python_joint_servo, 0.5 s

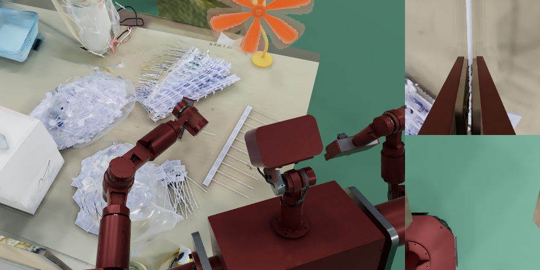R joints 144 -65 -82 -116 32 132 9, 338 -411 60, 25 2 -97, -2 -100 -3, 74. L joints -18 102 20 -42 -83 55 65, 628 70 40, 40 -10 -91, -73 56 -39, 1. Camera -138 226 1161, 52 -16 -84, -29 -96 0
right.servo_j([2.514, -1.131, -1.437, -2.022, 0.554, 2.311, 0.157])
right.gripper.move(0.074)
left.servo_j([-0.309, 1.775, 0.347, -0.727, -1.442, 0.965, 1.131])
left.gripper.move(0.001)

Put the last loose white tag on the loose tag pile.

left.servo_j([-0.384, 1.665, 0.323, -1.002, -1.354, 1.021, 0.960])
left.gripper.move(0.000)
